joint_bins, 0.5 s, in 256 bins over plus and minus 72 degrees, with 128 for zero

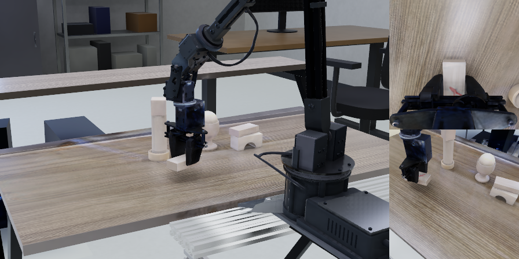R joints 20 7 37 1 49 93, 239 91 42, -1 -1 -100, 96 28 -1, 28. Camera -542 491 345, 85 -45 -28, -47 -88 0

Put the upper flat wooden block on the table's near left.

139 136 122 129 126 139 87
